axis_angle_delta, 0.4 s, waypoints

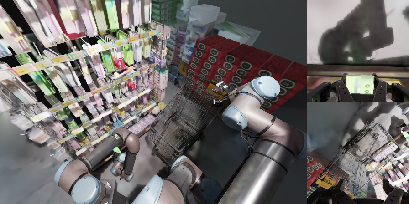R 373 -364 1042, 47 1 -88, 1 100 1, 87. L 413 349 37, 32 30 -90, -67 74 1, 60. Camera -74 3 1575, 66 -2 -75, 0 -100 3

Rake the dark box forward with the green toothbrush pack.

left position: 3.0 3.2 -4.1; rotation: -0.71 0.71 0.00 6.1; gripper: 2.0
